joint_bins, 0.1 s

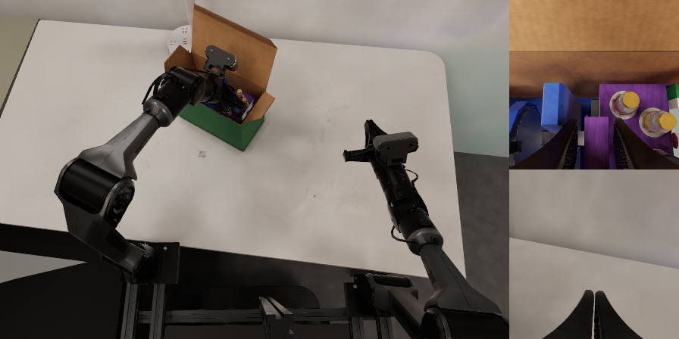R joints -5 70 -24 -25 -34 19, 354 -227 220, 95 26 -19, 27 -96 0, 0. L joints -21 103 -80 2 40 2, 445 133 159, 52 -21 -83, -40 -91 -2, 24. Camera -23 2 878, 34 4 -94, 12 -99 0

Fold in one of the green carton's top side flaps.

134 134 124 129 125 126 0 128 126 125 128 134 129 59
